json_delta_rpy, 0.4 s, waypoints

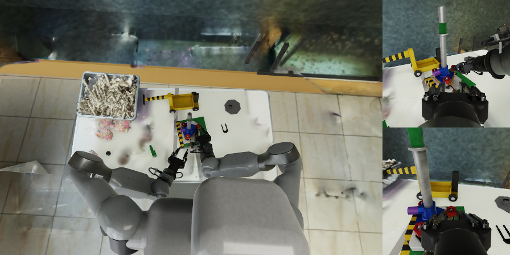R 500 7 96, 83 22 -52, 26 -97 0, 25. L 360 83 145, 84 -33 -43, -37 -93 0, 37. Camera 70 47 1388, 32 0 -95, 5 -100 1

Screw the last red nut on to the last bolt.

{"right": {"position": {"x": -3.6, "y": 12.0, "z": -0.4}, "rotation": {"roll": 1.1, "pitch": 0.4, "yaw": -6.5}, "grip": 0.00}, "left": {"position": {"x": 0.0, "y": -0.3, "z": 0.1}, "rotation": {"roll": 0.0, "pitch": -0.2, "yaw": -0.2}, "grip": 0.42}}
